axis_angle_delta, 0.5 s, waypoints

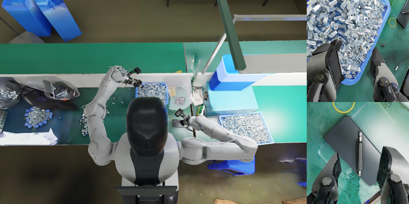R 276 -280 98, 33 33 -88, 71 -71 0, 50. L 539 64 238, -1 -73 -68, -76 -44 48, 34. Camera -45 -31 1319, 37 0 -93, -1 -100 0

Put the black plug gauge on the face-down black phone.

done
